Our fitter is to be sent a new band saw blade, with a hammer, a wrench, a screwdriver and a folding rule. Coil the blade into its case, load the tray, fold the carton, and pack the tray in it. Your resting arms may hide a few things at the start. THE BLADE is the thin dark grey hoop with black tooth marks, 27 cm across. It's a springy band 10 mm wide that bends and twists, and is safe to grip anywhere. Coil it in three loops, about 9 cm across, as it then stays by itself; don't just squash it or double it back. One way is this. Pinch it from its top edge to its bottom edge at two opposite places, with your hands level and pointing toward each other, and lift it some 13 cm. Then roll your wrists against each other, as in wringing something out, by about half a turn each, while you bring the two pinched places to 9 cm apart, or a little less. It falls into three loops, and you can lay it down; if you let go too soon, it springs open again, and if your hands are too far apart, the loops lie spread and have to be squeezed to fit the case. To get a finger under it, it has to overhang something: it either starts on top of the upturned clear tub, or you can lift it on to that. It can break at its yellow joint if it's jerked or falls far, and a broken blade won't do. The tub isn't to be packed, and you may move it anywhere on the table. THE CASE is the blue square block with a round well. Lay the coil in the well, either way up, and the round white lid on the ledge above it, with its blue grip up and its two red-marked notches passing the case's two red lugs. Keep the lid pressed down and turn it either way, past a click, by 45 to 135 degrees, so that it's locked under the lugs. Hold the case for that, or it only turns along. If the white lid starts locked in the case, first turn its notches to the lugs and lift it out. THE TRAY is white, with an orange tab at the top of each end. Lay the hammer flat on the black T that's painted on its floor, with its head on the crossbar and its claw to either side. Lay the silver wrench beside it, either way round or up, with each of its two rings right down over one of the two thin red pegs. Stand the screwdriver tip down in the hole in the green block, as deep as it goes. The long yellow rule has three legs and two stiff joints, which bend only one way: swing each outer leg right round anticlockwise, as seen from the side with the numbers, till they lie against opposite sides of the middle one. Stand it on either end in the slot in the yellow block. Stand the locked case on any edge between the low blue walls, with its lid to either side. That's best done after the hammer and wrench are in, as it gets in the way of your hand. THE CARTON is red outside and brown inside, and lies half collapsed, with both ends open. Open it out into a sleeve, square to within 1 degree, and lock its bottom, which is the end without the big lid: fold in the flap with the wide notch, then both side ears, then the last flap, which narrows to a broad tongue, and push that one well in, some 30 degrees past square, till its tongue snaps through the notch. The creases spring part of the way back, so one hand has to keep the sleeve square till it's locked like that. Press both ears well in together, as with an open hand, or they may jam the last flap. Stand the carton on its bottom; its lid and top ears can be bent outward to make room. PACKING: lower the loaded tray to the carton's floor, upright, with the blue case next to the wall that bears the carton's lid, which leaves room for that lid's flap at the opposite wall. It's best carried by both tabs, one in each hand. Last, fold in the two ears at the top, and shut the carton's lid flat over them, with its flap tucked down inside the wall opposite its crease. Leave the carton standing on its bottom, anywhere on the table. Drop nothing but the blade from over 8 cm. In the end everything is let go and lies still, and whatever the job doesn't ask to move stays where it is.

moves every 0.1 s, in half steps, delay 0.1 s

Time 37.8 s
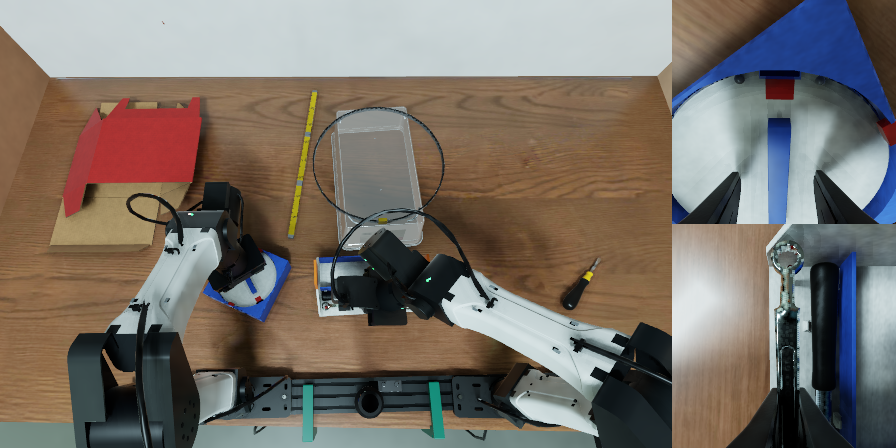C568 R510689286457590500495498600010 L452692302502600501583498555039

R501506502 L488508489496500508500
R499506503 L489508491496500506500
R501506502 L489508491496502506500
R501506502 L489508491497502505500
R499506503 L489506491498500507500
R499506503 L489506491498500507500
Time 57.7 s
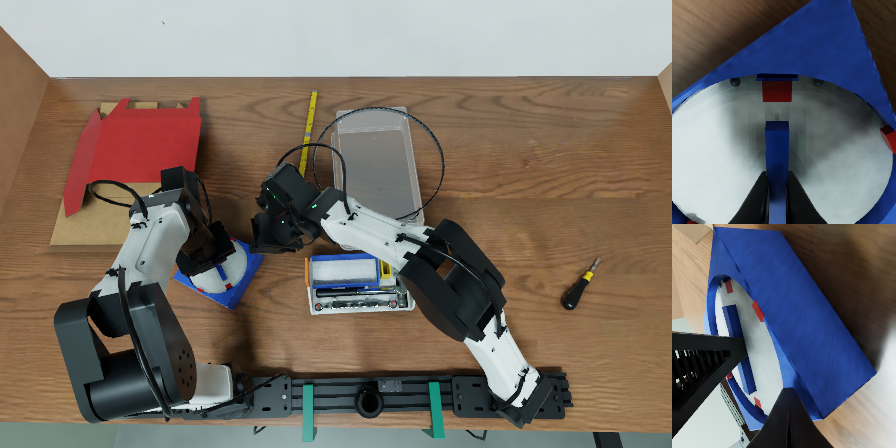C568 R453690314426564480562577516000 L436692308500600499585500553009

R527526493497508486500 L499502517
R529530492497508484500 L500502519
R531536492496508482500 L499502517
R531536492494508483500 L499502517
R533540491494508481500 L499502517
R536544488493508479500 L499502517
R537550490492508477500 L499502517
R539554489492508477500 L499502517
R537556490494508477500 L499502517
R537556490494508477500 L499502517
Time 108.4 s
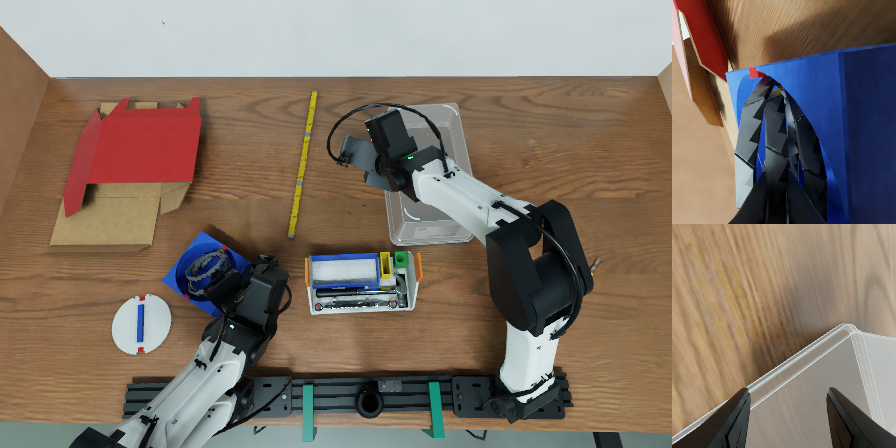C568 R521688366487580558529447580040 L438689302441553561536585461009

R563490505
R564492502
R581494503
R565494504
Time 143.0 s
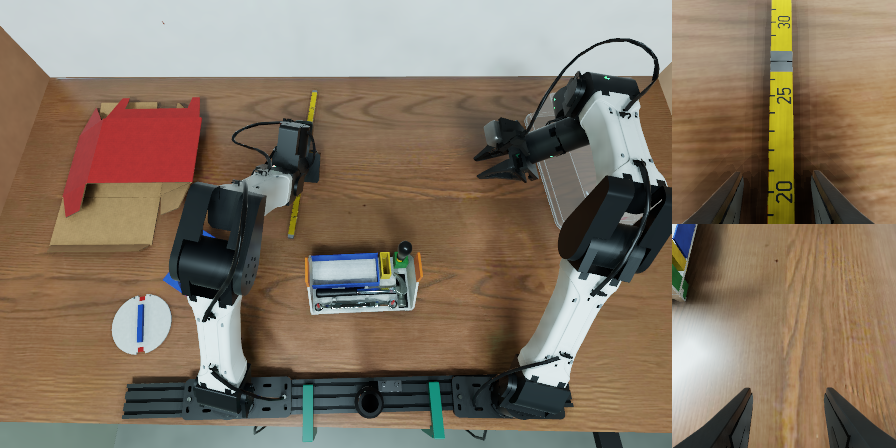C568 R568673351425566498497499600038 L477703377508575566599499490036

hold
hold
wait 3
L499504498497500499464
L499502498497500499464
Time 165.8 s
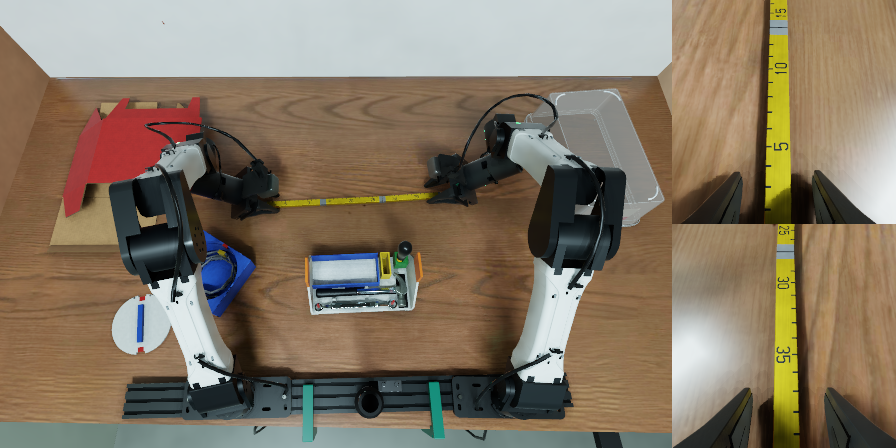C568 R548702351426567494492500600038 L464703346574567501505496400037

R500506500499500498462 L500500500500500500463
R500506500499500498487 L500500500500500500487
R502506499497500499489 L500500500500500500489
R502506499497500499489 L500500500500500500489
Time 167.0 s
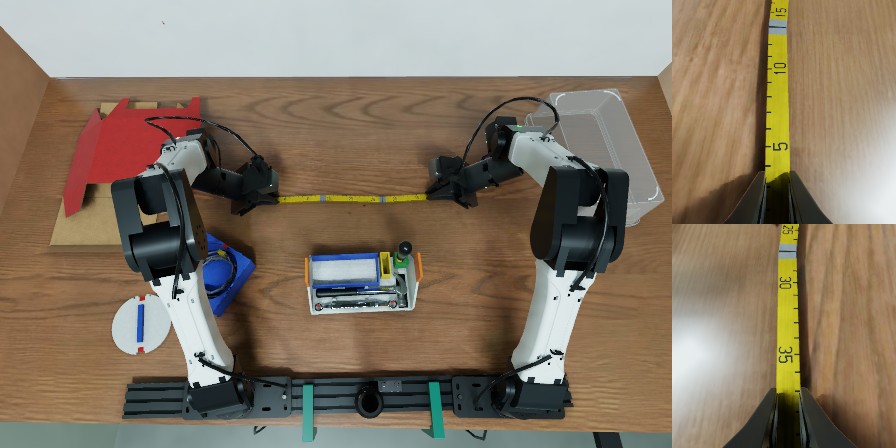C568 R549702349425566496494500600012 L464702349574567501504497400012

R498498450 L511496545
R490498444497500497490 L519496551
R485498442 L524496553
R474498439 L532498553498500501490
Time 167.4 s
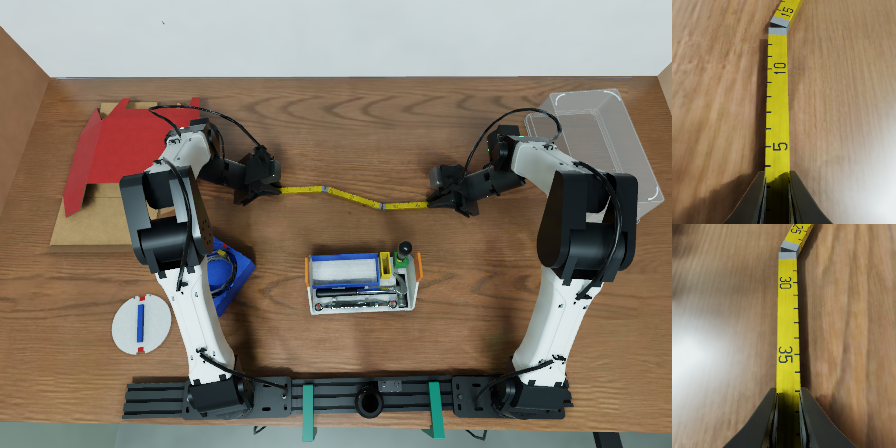C568 R548702344425566497495499600012 L466702355574567502504498400012

R465498438 L538498551
R451496440 L547498548
R443496443495498497490 L558500542
R438496453 L568500532
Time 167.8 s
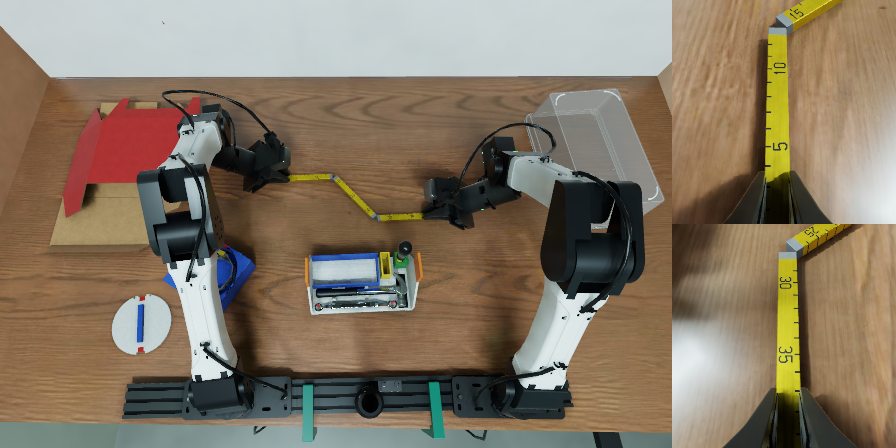C568 R544702337425566497494498600012 L470702363574567502504498400012

R437496462495502497490 L576502525
R437496475492504496490 L578504514496502499490
R440496484492506496490 L579506503496504499490
R446496495492508496490 L573506493496502499490
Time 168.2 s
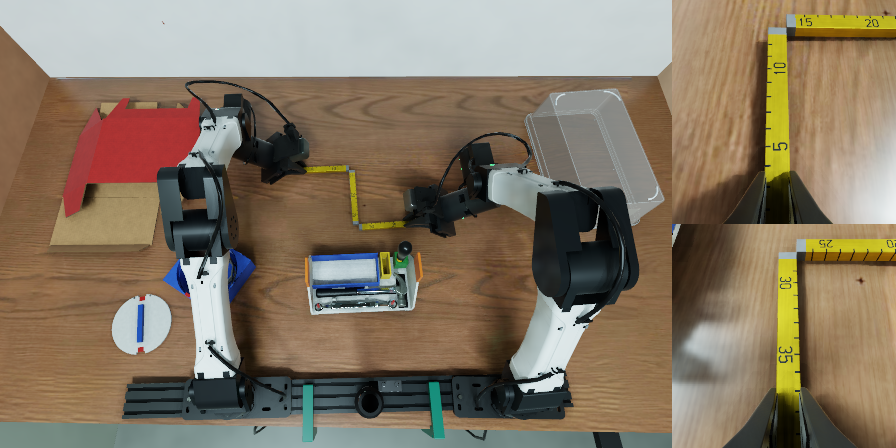C568 R533702333425566496492498600012 L481701368574568503504499400012

R453496503492510496490 L568504484493502498490
R457496510492508496490 L557502475494502500490
R458496518497506497490 L547496472
R464496525 L542496469
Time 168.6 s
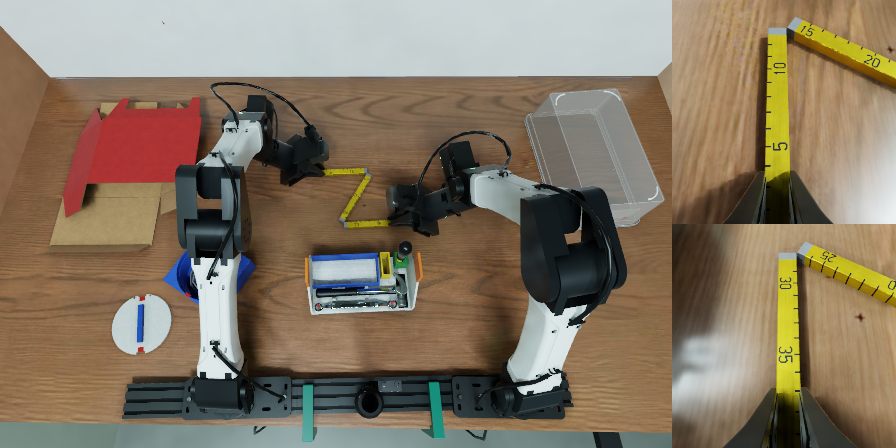C568 R526702334426567496495500600012 L491703366575566501503498400012

R468498530 L538496468
R478498522 L526496477
R484498522 L520496477
R486500521 L514496479
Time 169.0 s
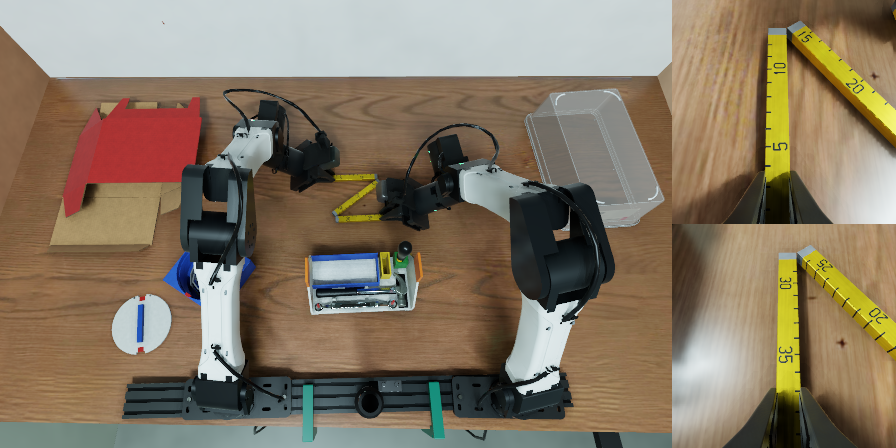C568 R521701337426567497496500600012 L496703363575566500503497400012

R485500520 L512496479
R489500518 L512498479
R492500520 L512498479
R493500517 L511498482
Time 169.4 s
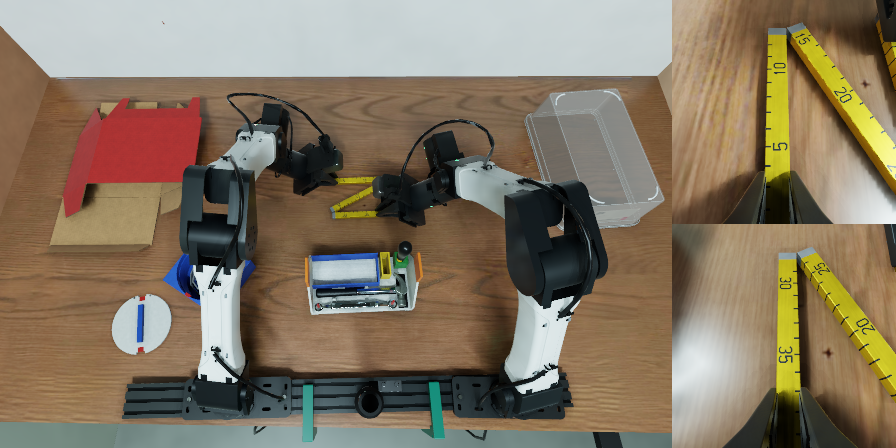C568 R520702340426567497496500600012 L498703360575566500503497400012

R493502517 L508500480
R494506519 L508504480
R495506516 L506504481
R497504509 L505504484
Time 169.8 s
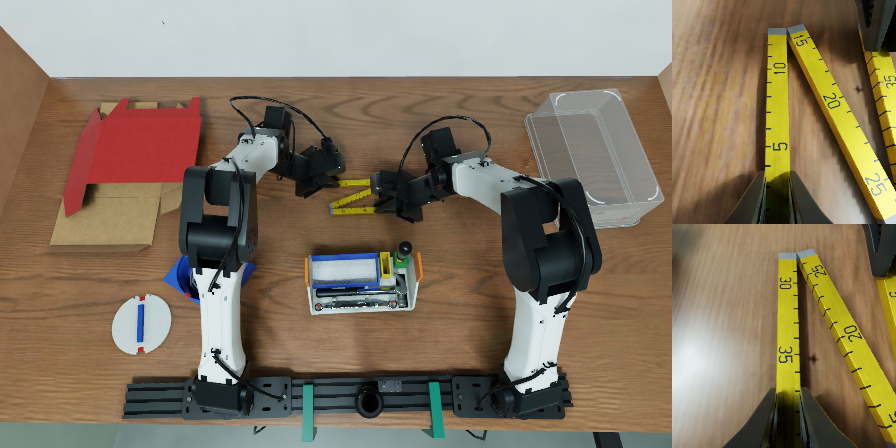C568 R519702342426567497496500600012 L499703359575566501503498400012

R500504506 L502504487
R499504504 L503504489
R499504504 L503504489
R499504504 L503504489
R499504504 L503504489
R499504504 L503504489
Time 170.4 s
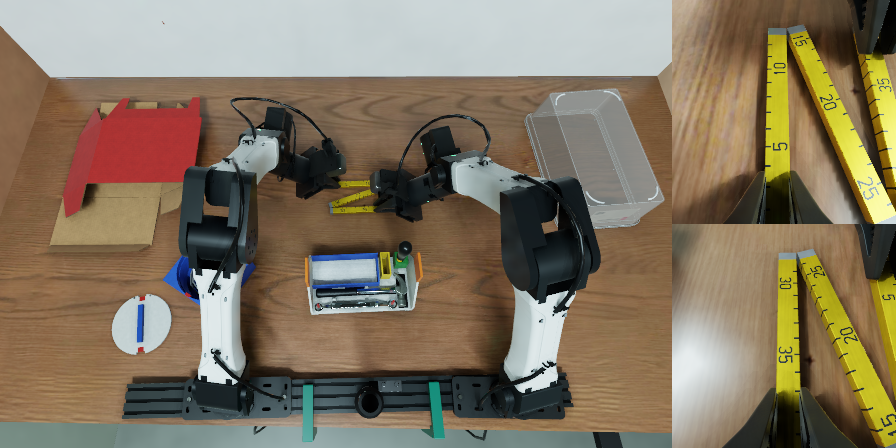C568 R518702342426567497496500600012 L499703358575566501503498400012

R501504504 L501504491
R501504502 L500504494
R502504499 L497502497
R502504499 L497504497
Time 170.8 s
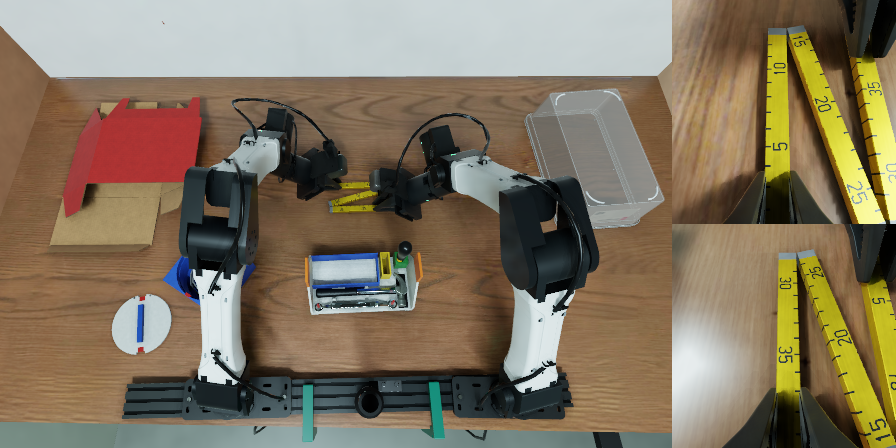C568 R518702343426567497497500600012 L500703358575566500502497400012

R502504499 L497502499
R502504499
R502504499
R502504499
R502504499
R502504499
R502504499
R502504499
R502504499
R502504499
R502504499
hold
R502504499
hold
R502504499499502498514 L500500500500500500514
R502504499499502498513 L500500500500500500512
R502502499500500500510 L498502501500500500509
R497494497 L497500505
R494492496502498506500 L496500508
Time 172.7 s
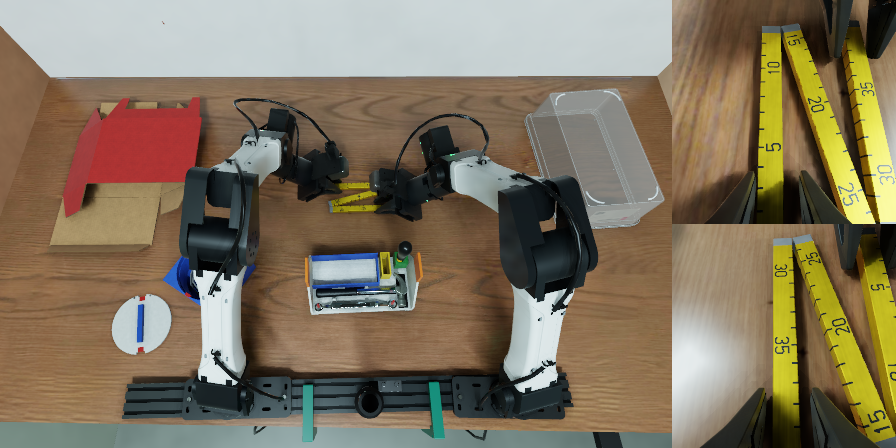C568 R519703343428569498498501600024 L500703357574568499502496400023

R494492496502498506500 L496500508
R501470496502498506500 L494476506
R505448496502496506500 L490450508
R512422498502498506500 L487428511499494498500
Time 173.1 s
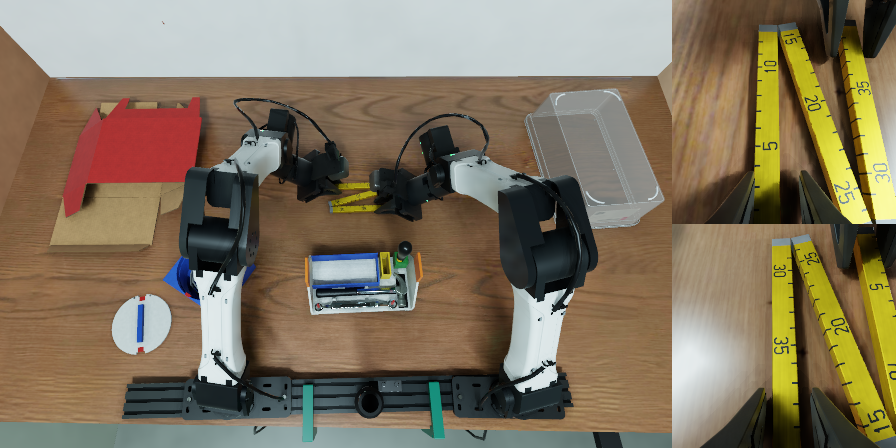C568 R519703343428569497499503600024 L499703355573569497502493400023

R512396504509496508500 L487406525501488496500
R535384510506504506508 L489404535488466496507
R558382510501510504508 L492414539472446497507
R587398501486518496515 L491432530453430499510
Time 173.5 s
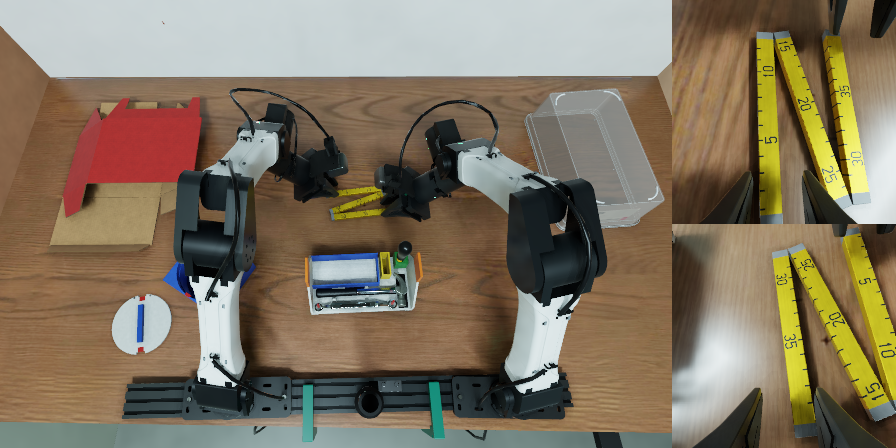C568 R524696339431571491501514599029 L498696352569572495510483402028

R605412493476524491511 L489444525441422501507
R596426483473526488515 L489448525435416501509
R581432477473526488510 L490446527437412502506
R547440463470528485515 L493444530441410501510
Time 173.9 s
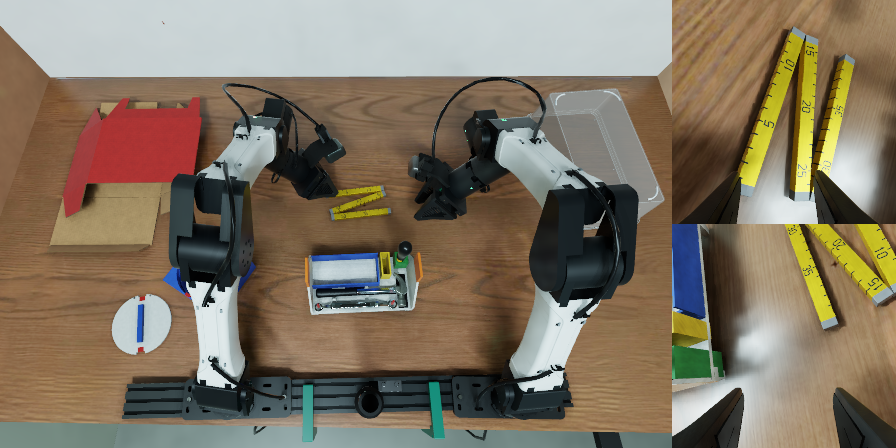C568 R541688334436575481518538591049 L495694351565575495546455423040

R523448455467530482511 L497444528442410502507
R505452446465532482513 L500448525441408501510
R499458439460534482509 L502454527444408502507
R495468453473524490500 L502456525444406502510
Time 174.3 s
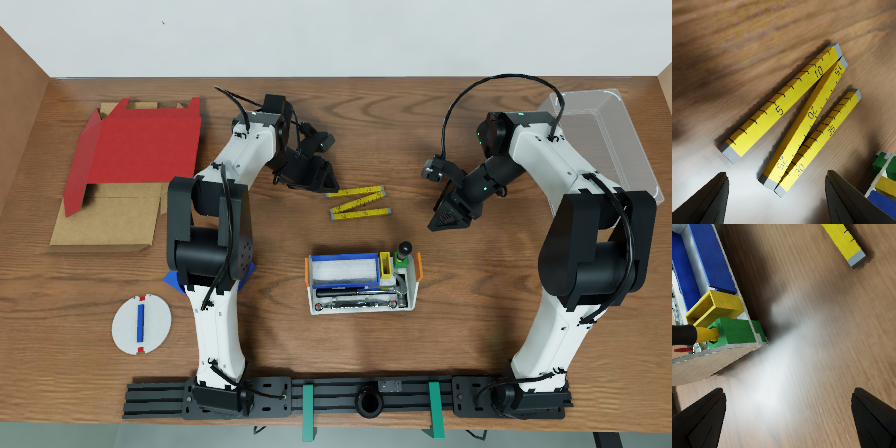C568 R546683327443577473537554576068 L494692351561579496575441468052

R491476472487514498500 L502458525446404503507
R491478484499506503500 L502458527448402502511
R489478485502502506500 L502460525449402504508
R489478485503500508500 L502466520448400502510
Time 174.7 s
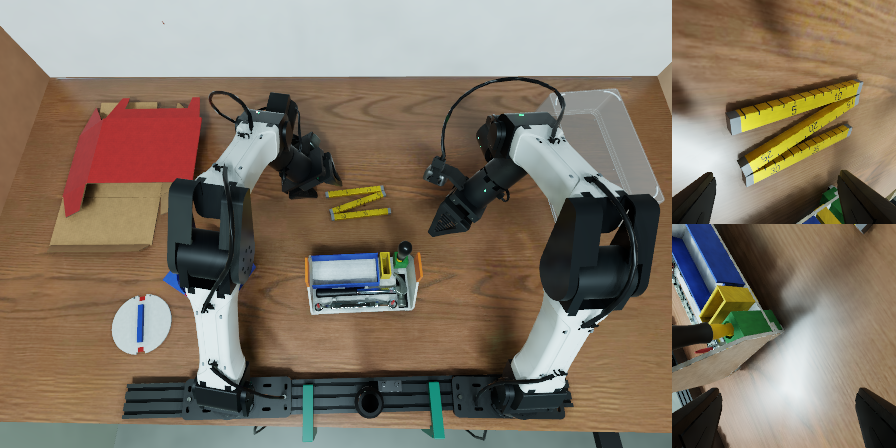C568 R547683324445578470546559566070 L494692350555583498581446523066

R487476485505500509500 L503470522451398504507
R487476487505500509500 L504474520451398504509
R487476487505500509500 L506478517453396503507
R488474489505500509500 L505484515453396503510
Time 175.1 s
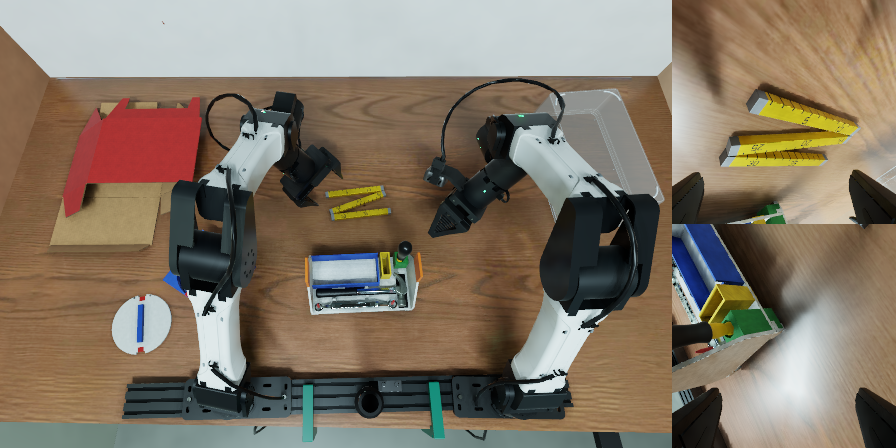C568 R547683324445578469547559565070 L494692349549587499562466571078

R488474489507498508500 L504486513453394505507
R488474489507498508500 L505488515455396504508
R488474489507498508500 L504490513457400504506
R488474489508498510500 L503488516473428501500
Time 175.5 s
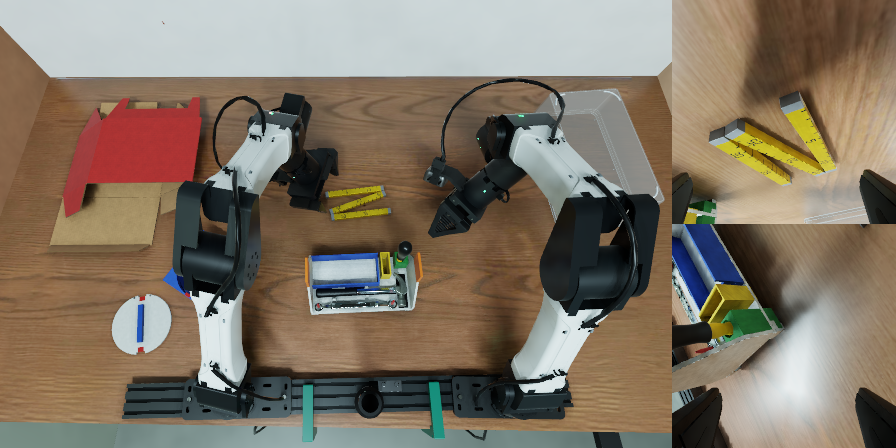C568 R547683324445578469547559565070 L494693348542591499521491597090

R488474489508498510500 L504484518486454496500
R486474490508498510500 L502484518496474495500
R488474489508498510500 L504482518500486494500
R488474489508498510500 L504482518504492492500
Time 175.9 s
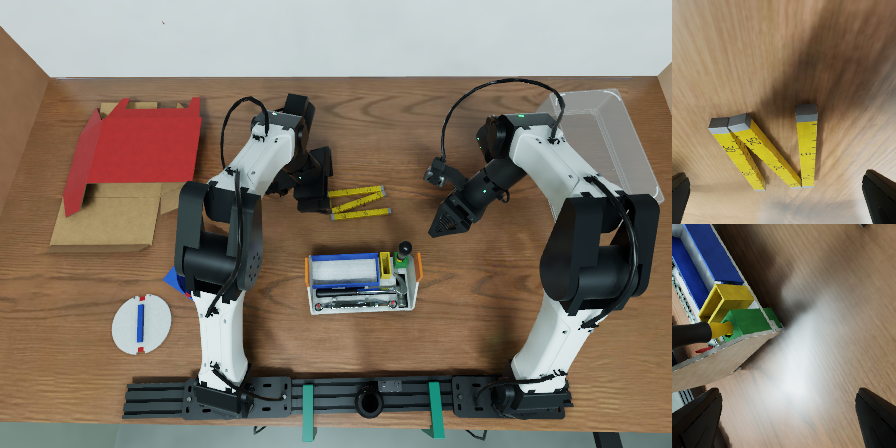C568 R547683324445578469547559565070 L494694348539592499498501600091

R488474489508498510500 L506482519506494492500
R488474489506498511500 L506482517506496492500
R488474489508498510500 L506482517506496492500
R487476492508498510500 L506482517506496492500
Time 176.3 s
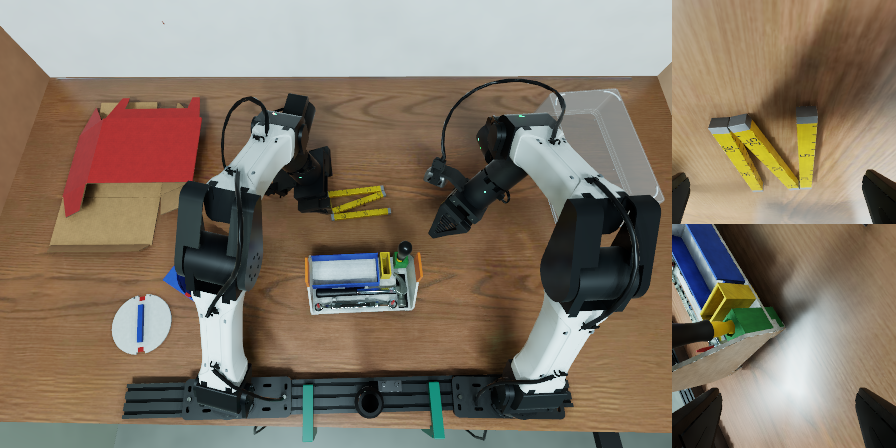C568 R547682323445578469547559566070 L494694348539592499497502600091

R487480492505498509500 L506482517506498492500
R487482494505498509500 L506482517506498492500
R487484494505498509500 L506480517506498492500
R487484494505498509500 L506480517506498492500
R487484494505498509500 L506480519506498492500
R487484494505498509500 L506480519508498491500
R487484494505498509500 L506480519508498491500
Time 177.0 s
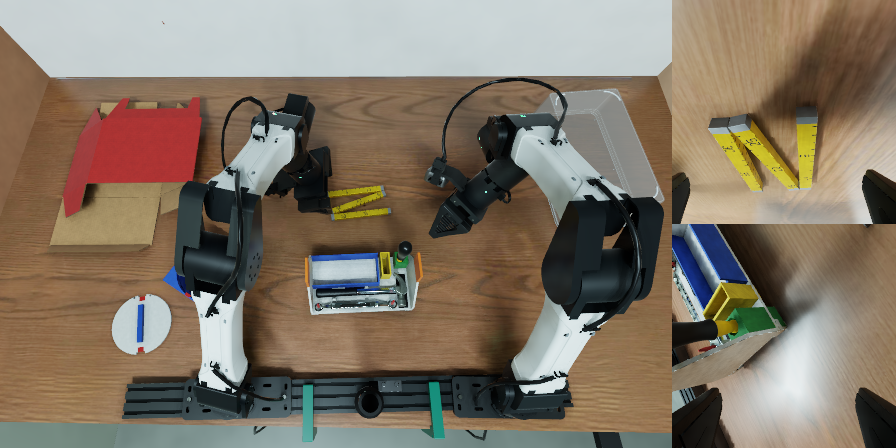C568 R547682323445578470547559566070 L494694348539592499496502600091

R489484497505500509500 L506482519506498492500
R491488499503500508500 L506482517506498492500
R494494500 L506482519506498492500
L506480519506498492500
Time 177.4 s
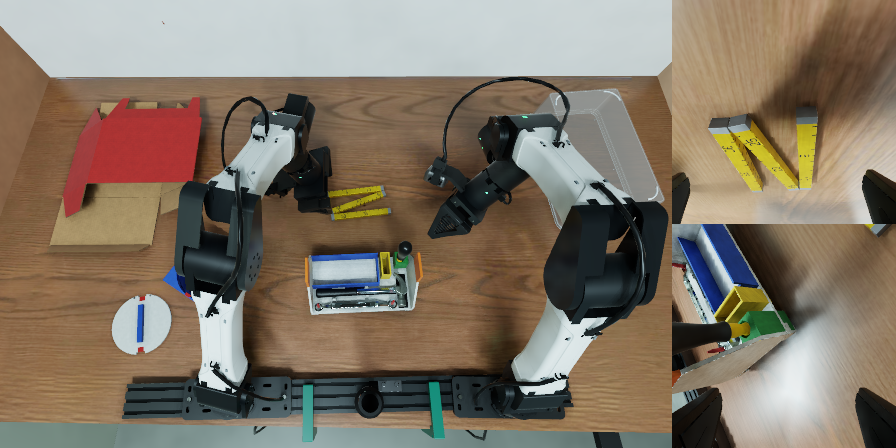C568 R546680322443577471545559567070 L494694348539592499496502600091

L506480519508498491500
L506480519508498491500
L506482519506498492500
L506482517506498492500
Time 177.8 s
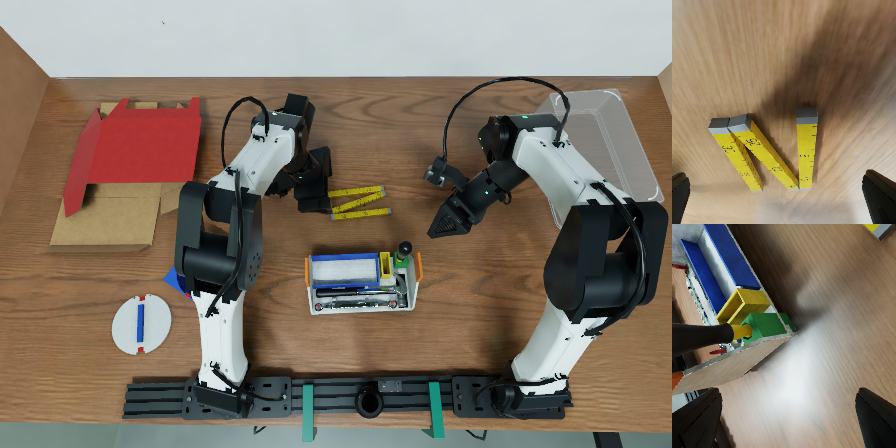C568 R545680322442576471545559567070 L494694348539592499496502600091

L506480519506498492500
L518496509507492489500
L528508501508486487500
L526506496506486487500
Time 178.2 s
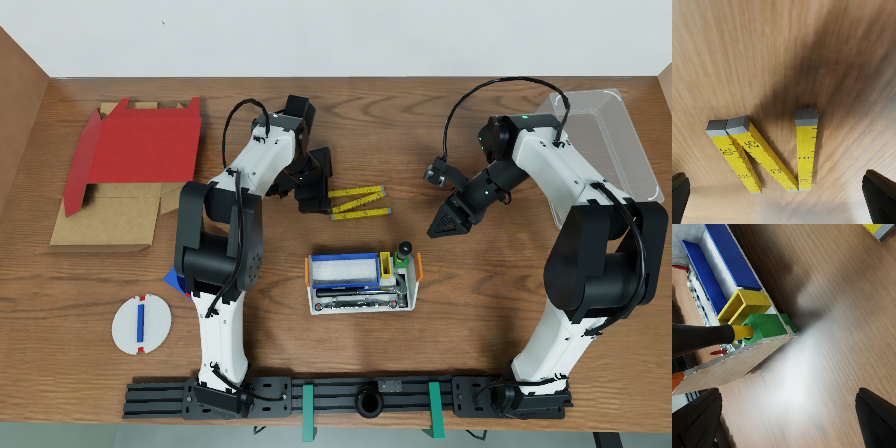C568 R545679322442576471544559567070 L495696348539592501495501600091

L523500499504488488500
L520498508506488487500
L515492512507492489500
L513496513503494491500
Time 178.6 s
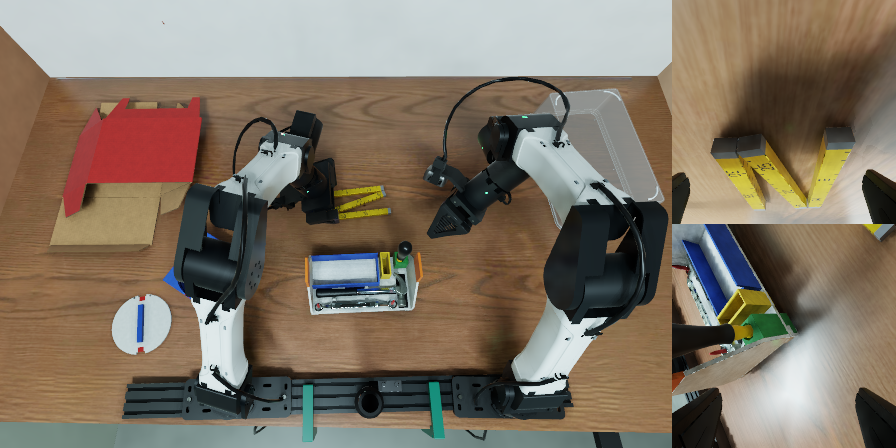C568 R545680322442576471544559567070 L497700344540592503491500600091

L512494517505496490500
L511498520506496492500
L509498516504496492500
L509500516504498492500
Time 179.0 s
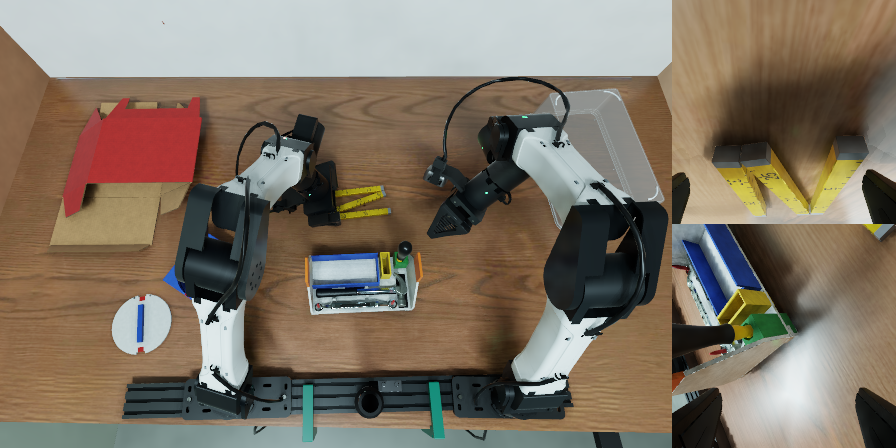C568 R545680322442576471544559567070 L498702344540591504490500600091

L507506515504498492500
L507512515502498493500
L506514513502498493500
L507510515501498491500
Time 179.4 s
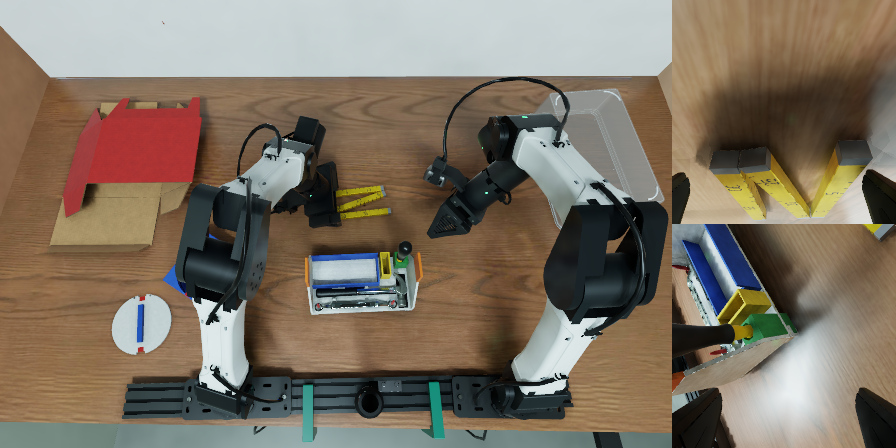C568 R545680322442576471544559567070 L498702344540591505490499600091

L506510511499498492500
L506508513499498492500
L506508513499498492500
L506508513499498492500
L506508513499498492500
L506508513499498492500
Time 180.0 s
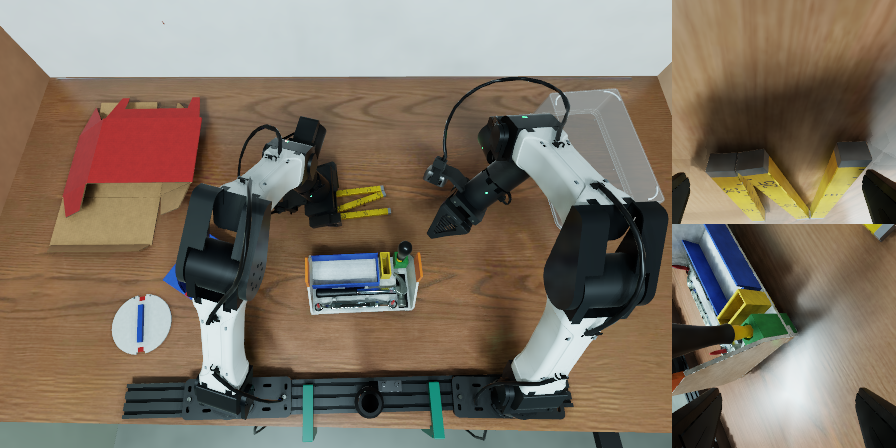C568 R545680322442576471544559567070 L498703345540591505490499600091

L506506511499498492500
L505502509500498494500
L504500507
L502500506
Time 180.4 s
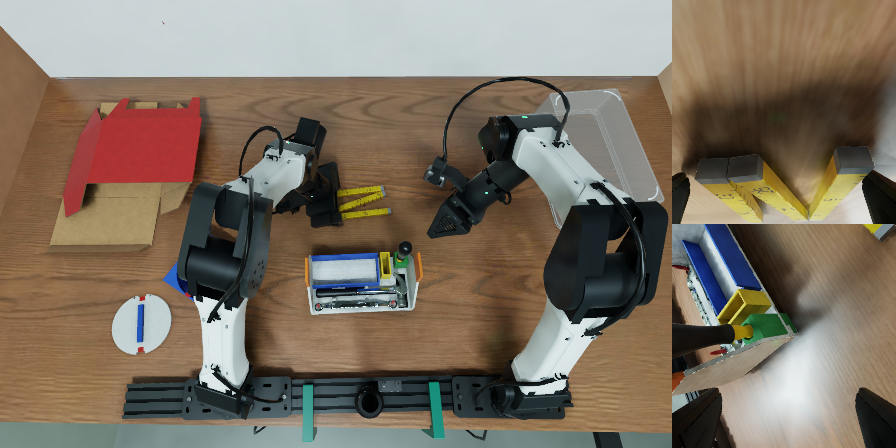C568 R545680322442576471544559567070 L499704345542591505490499599091

L500500506
L500500506
L502500506
L502500506
L502500506
L500500506
L500500506
L502500506
L502500506
L502500506
L502500506
L502500506
L501500504
L499500504
hold
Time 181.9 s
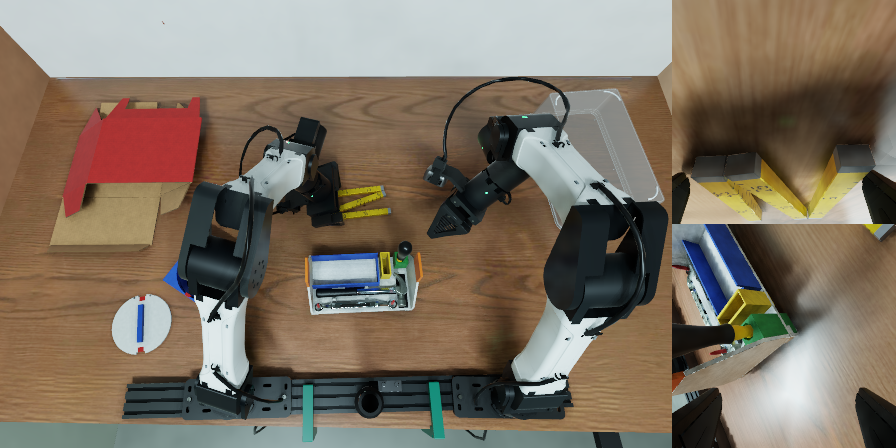C568 R545680322442576471544559567070 L500704345543590505490499599091

hold
L499500503500500500460
L499500503500500500460
L498500501500498500460
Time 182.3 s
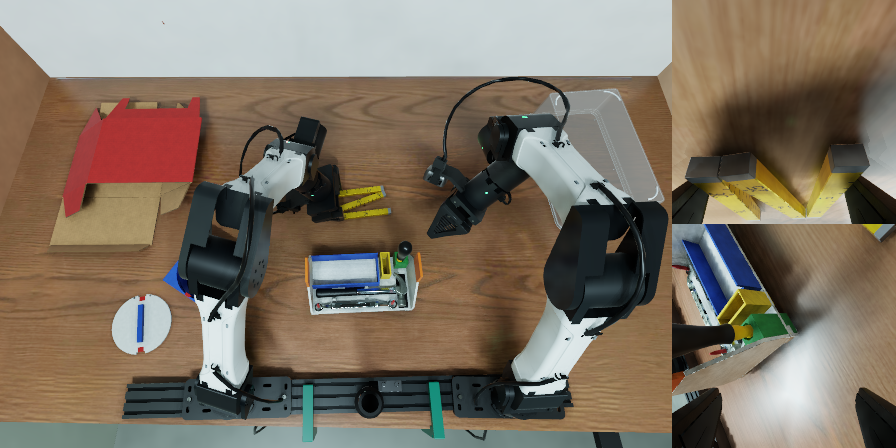C568 R545680322442576471544559567070 L500704346543590505490499599062

L496500501498500501460
L496500499498500501460
L496500499501500502461
L496500499501500502461
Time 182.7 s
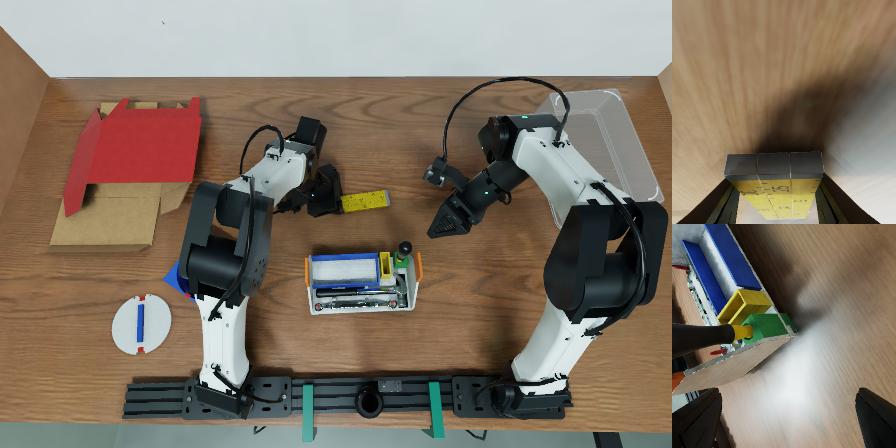C568 R545680322442576471544559567070 L500704346544590505490499599040

L496500499501500502461
L496500499
L496500499
L496500499
L496500499
L496500499
L496500499
L496500499
L496500499
L496500499
L496500499
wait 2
L497476499
L497452499
L492424501
L487396513508500497490
L480370521522508495490
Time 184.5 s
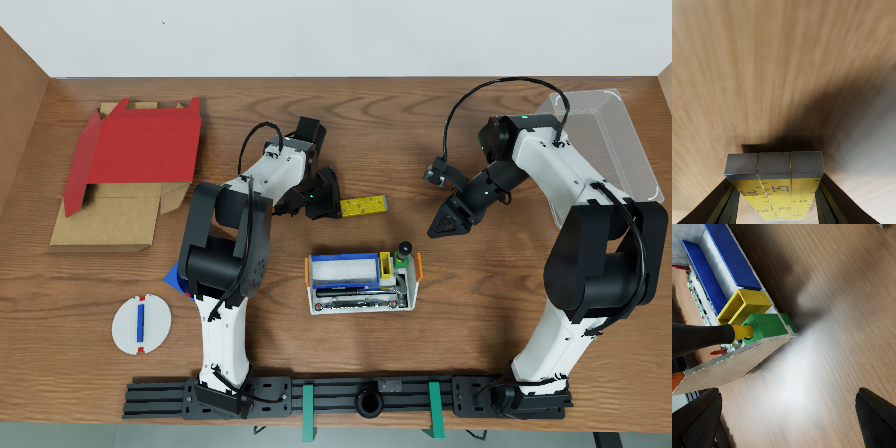C568 R545680322442576471544559567070 L498702342541591499489506599039

L478352530532518489490
L486354521548540486490
L498368513558558483490
L509378497564574483490
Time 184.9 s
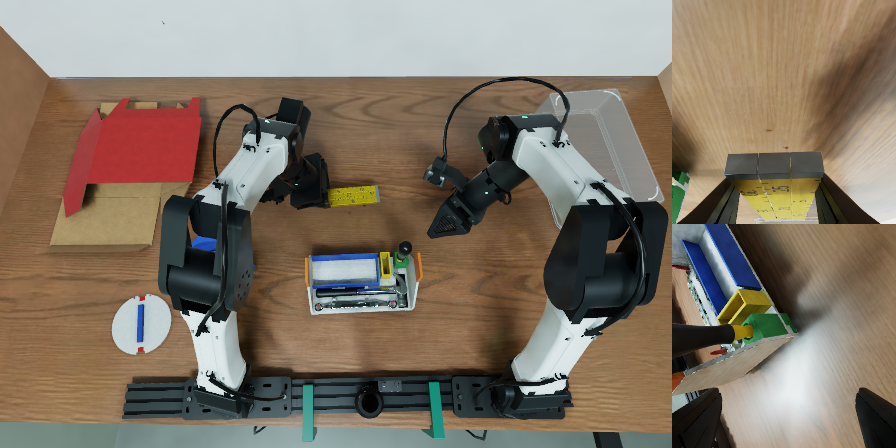C568 R545680322442576471544559567070 L493687343541591505498496600039

L515388482564584483490
L516396472566590484490
L517400469568592484490
L520404466571592485490
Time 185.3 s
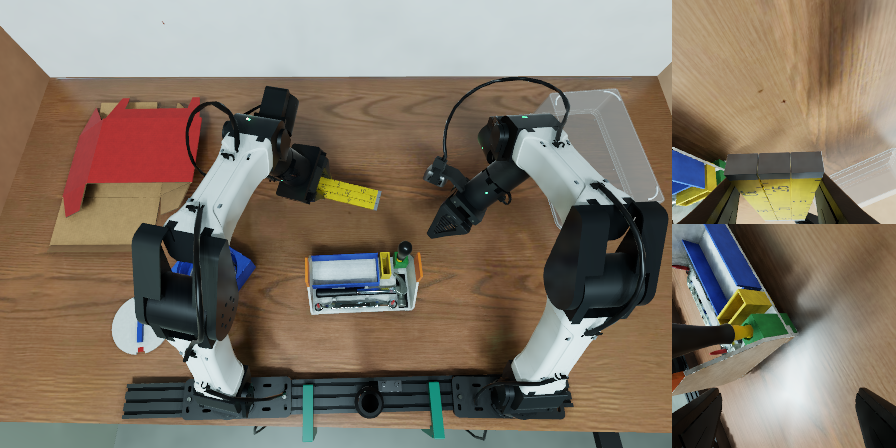C568 R545680322442576471544559567070 L493674342548587513534468589039

L524406465573592486490
L529410461575590486490
L529412461578590487490
L533416460580588486490
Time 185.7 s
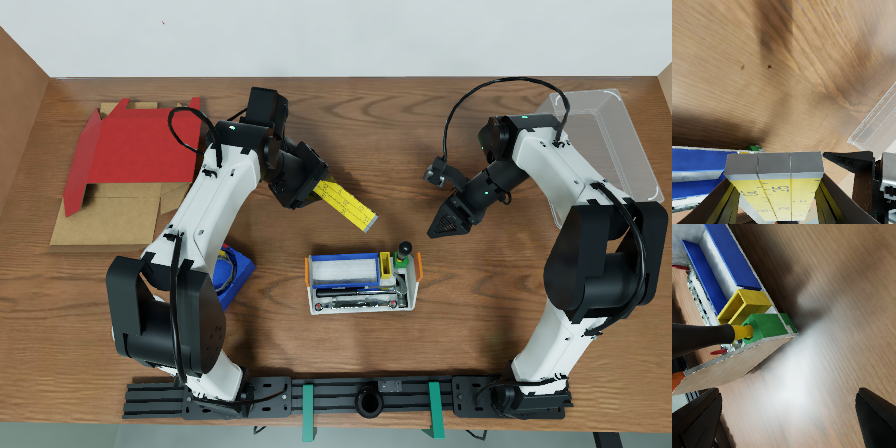C568 R545680322442576471544559567070 L494665336557581516564444553039

L535418459582586488490
L538424456584584487490
L542428450585584489490
L549434444585584489490
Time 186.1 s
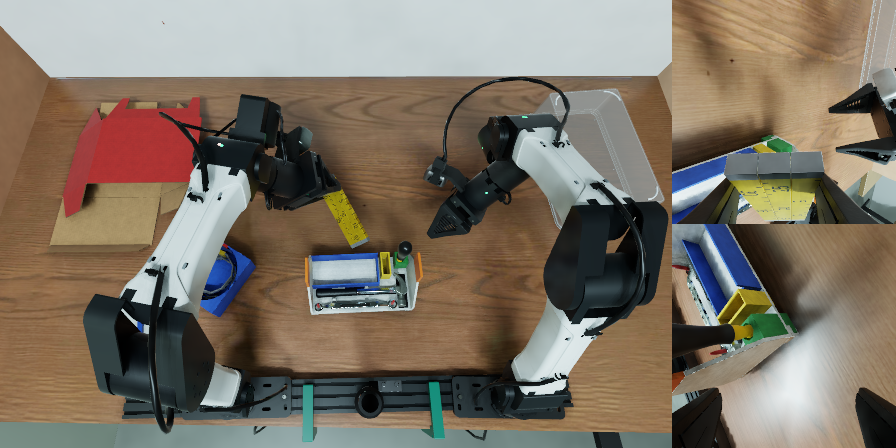C568 R545680322442576471544559567070 L496657331566573519574433503039

L554438440587584490490
L561442436587582490490
L560446434587582490490
L561450431587578490490
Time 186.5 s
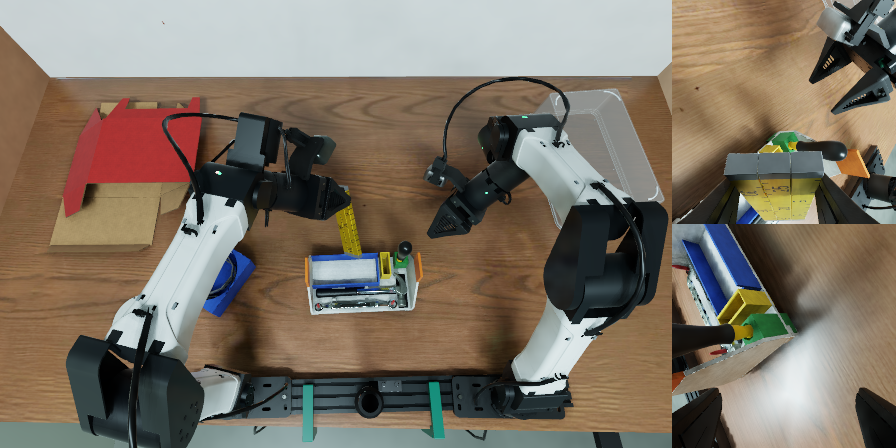C568 R545680322442576471544559567070 L502653325573565521565442451039

L563454429589578489490
L563460424592576491490
L563462422592574491490
L562466420590570491490
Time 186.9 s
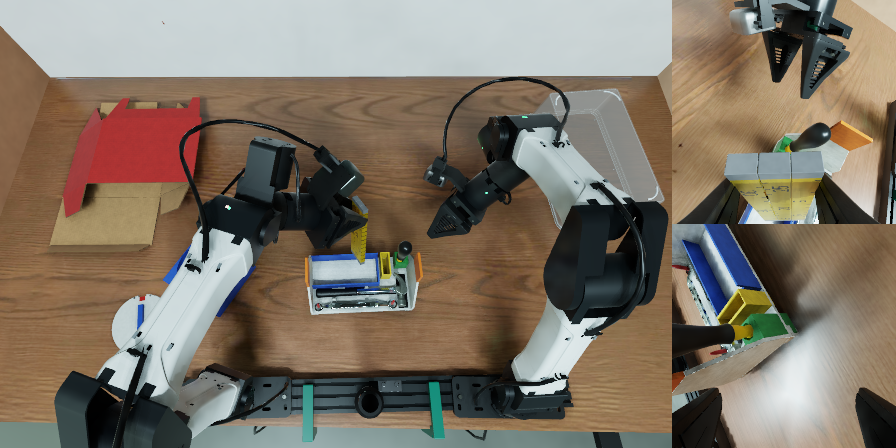C568 R545680322442576471544559567070 L510651316581555520540472413039

L561470423586568493490
L553486436567554493490
L545502451550542492490
L537518465529528492490
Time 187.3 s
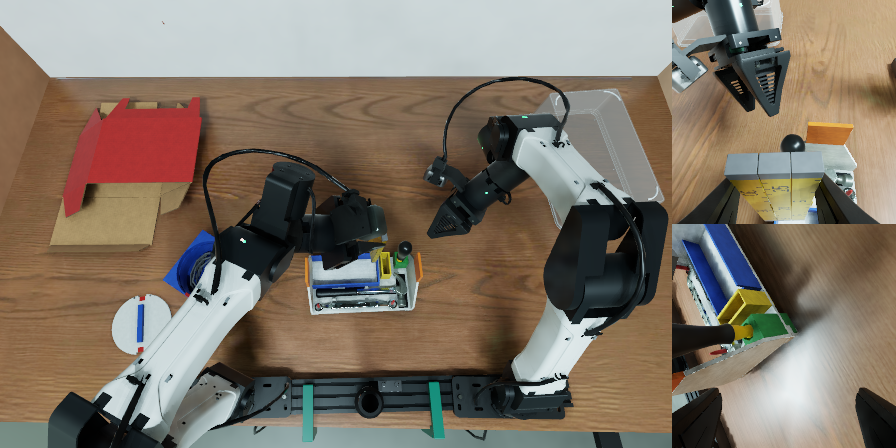C568 R545680322442576471544559567070 L518651308586548516514508401039

L533526472517520494490
L525514479509514495490
L518504484503510497490
L513490487504508494490
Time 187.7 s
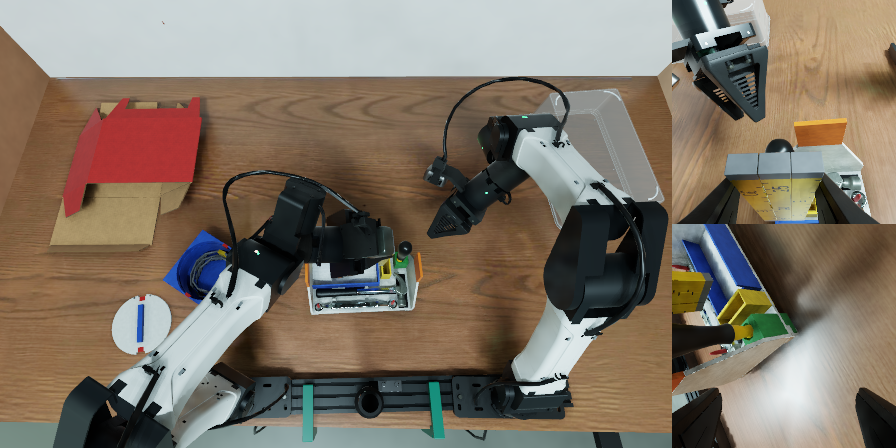C568 R545680322442576471544559567070 L521657306588546514507516402039

L513484489506508494490
L513486487504508494490
L513486487504508494490
L513486487504508494490
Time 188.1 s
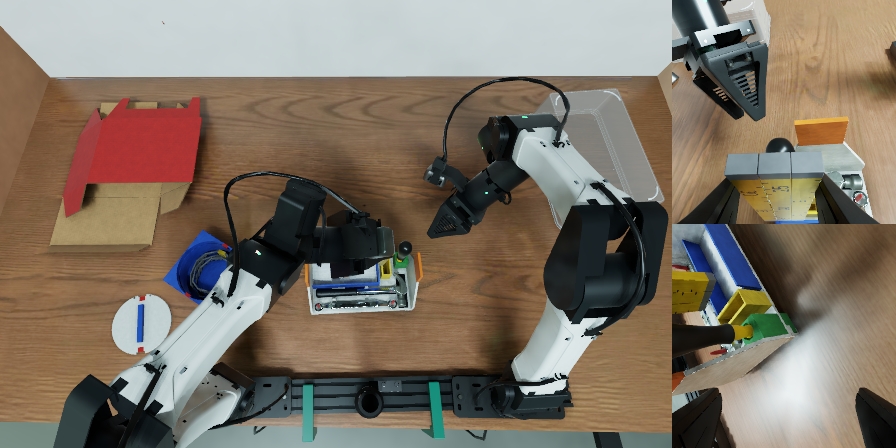C568 R545680322442576471544559567070 L521657306588546514507517402039

L513484487504508494490
L512484485503508495490
L512484485503508495490
L512484485503508495490
L512484485503508495490
L513484487504508494490
L511484488503508495490
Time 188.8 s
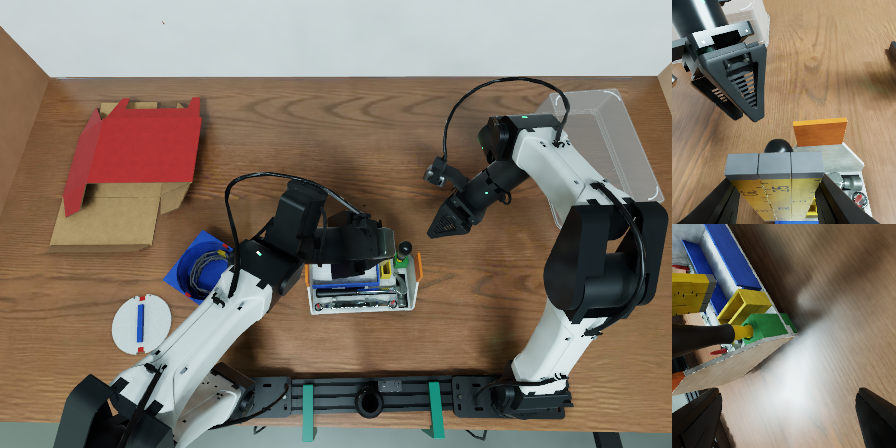C568 R545680322442576471544559567070 L521657306588546514506517402039

L508484491503506495490
L506484494503506495490
L506486494503506495490
L506484494503506495490
L506484494503506495490
L506484494503506495490
L506484494503506495490
L506484494503506495490
L506486494503506495490
